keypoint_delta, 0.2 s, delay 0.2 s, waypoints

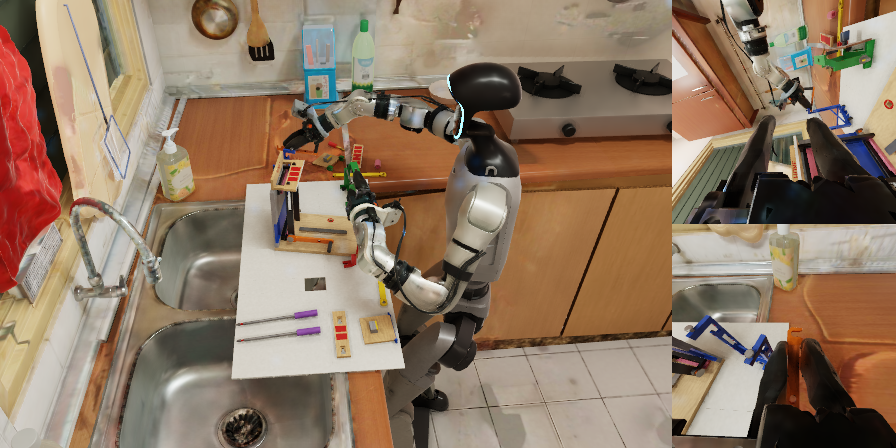R -122 804 1284, -83 54 -11, -8 9 99, 12. L 44 755 1044, -18 -3 98, -28 96 -2, 34. Camera 919, 0 64 77, 100 0 0

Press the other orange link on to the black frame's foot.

R504474496486474501486473476 L501499500497507499498498501
